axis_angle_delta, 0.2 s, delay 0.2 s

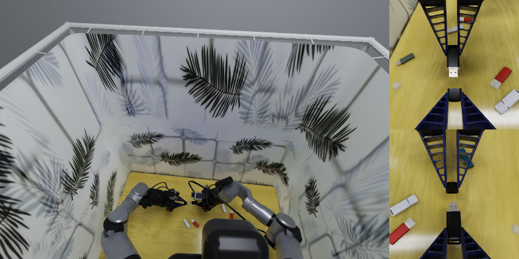R 438 59 100, 9 65 -76, 99 3 14, 18. L 437 131 91, 8 -86 -51, -99 -1 -14, 18. Camera -49 74 1251, 68 1 -73, 3 -100 2

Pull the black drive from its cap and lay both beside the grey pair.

right position: 0.4 -0.6 -0.2; rotation: -0.17 0.57 -0.80 1.6; gripper: 0.0
left position: 0.6 -0.1 -0.3; rotation: -0.32 -0.30 0.90 1.0; gripper: 0.0
